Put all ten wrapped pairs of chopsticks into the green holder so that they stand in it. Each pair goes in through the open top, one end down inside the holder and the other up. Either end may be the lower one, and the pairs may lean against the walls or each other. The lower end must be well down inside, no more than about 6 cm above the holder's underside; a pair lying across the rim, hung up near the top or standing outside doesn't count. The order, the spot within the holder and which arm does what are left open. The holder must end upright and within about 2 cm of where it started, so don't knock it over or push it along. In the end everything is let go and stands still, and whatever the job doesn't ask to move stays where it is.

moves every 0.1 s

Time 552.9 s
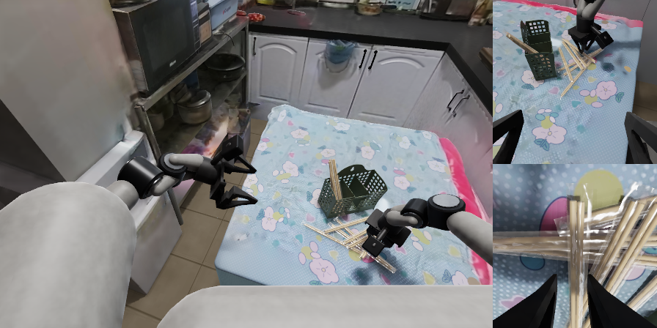C546 R601675339500600500432499573026e610581263 L508613343589545501501501400089e425582261

R499508497
R498506498
R499504500
R499503500
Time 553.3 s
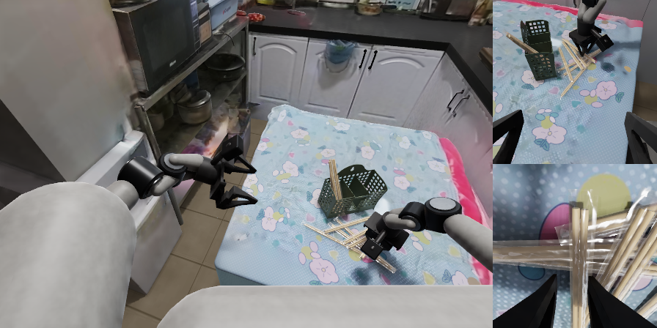C546 R600678338499600500432500573026e609582264 L508613343589545501501501400089e425582261

R499502500500500499495
R499501500500500500495
R499500500500500500490
R500499500500501500490
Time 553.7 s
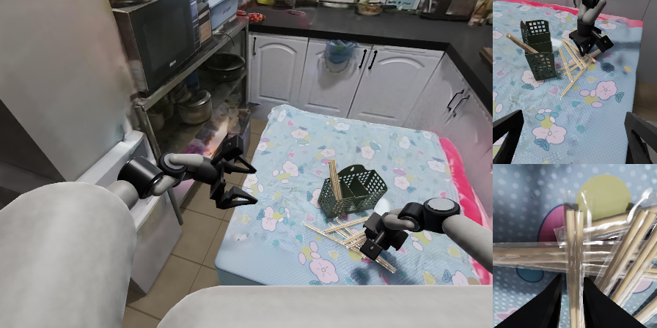C546 R600678338500600500431500573015e609583264 L508613343589545501501501400089e425582261

R500499500500500500491
R500499499500500500494
R500499499500500500495
R499500499499500500495
